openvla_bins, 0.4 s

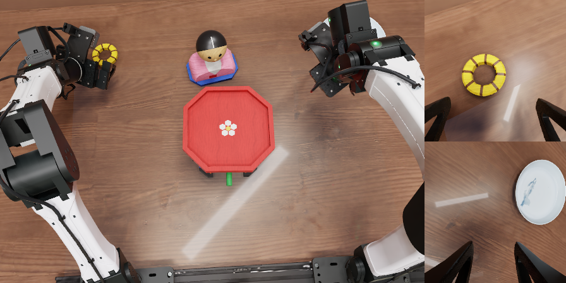R 258 -151 785, 10 -12 99, 77 -61 -15, 44. L -297 -201 920, 28 -36 89, 92 36 -15, 92. Camera 850, -2 -33 -94

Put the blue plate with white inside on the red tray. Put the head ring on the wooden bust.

149 110 151 118 139 106 125 131 121 133 130 124 124 255
